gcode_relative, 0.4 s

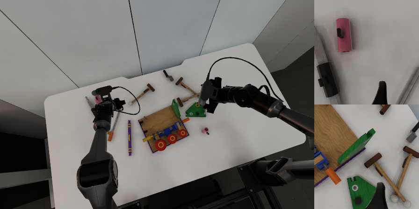R 384 -155 228, 49 30 -82, 80 -52 29, 72. L 528 249 82, 43 -1 -90, -5 -100 -1, 44. Camera 197 119 916, 29 -10 -95, -33 -94 0

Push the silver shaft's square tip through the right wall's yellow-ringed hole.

T2 G91 G1 X2.2 Y45.4 Z-3.4 A-0.2 B3.9 C6.8 S44.2
